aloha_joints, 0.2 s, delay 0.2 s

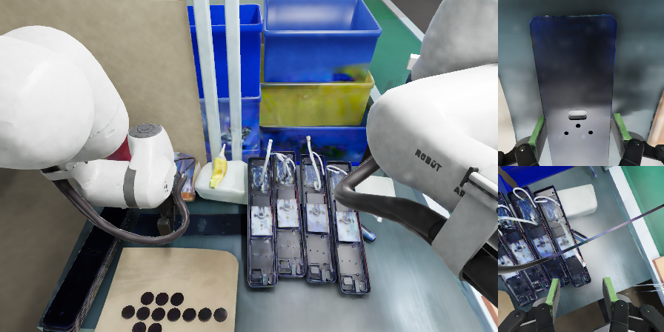R joints -4 -54 16 -156 2 122 30, 356 -269 366, 33 -16 -93, -37 -93 2, 50. L joints -20 21 8 -141 -10 161 -90, 470 219 4, 0 -1 -100, 100 -2 0, 72. Camera -51 4 757, 71 0 -71, 0 -100 0
[-0.356, 0.374, 0.145, -2.453, -0.174, 2.817, -1.579, 0.84, -0.075, -0.942, 0.271, -2.725, 0.030, 2.128, 0.518, 0.58]

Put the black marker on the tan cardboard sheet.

[-0.485, 0.297, 0.264, -2.464, -0.061, 2.736, -1.703, 0.66, -0.226, -0.733, 0.337, -2.621, 0.057, 2.033, 0.784, 0.58]
